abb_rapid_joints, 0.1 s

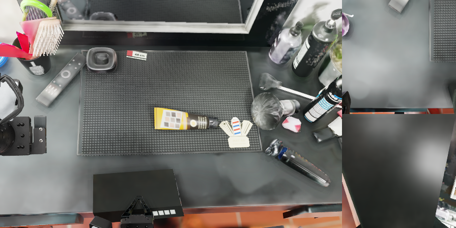R joints 95 96 41 -46 56 11, 122 -12 53, 84 -3 -54, 54 2 84, 28. L joints -3 66 69 -71 -2 -3, 244 224 209, 37 2 -93, 1 -100 -2, 98. Camera 9 -16 864, 38 -9 -92, -5 -100 8
T_ROB_R: MoveAbsJ [95.1,96.5,41.1,-45.7,56.5,10.9], vmax, fine, tool0;
T_ROB_R: g_MoveTo 28.5;
T_ROB_L: MoveAbsJ [-2.8,66.3,68.6,-70.8,-2.0,-3.0], vmax, fine, tool0;
T_ROB_L: g_MoveTo 98.1;

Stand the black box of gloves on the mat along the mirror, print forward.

T_ROB_R: MoveAbsJ [94.9,95.4,41.5,-45.4,56.0,10.6], vmax, fine, tool0;
T_ROB_R: g_MoveTo 15.2;
T_ROB_L: g_MoveTo 98.2;
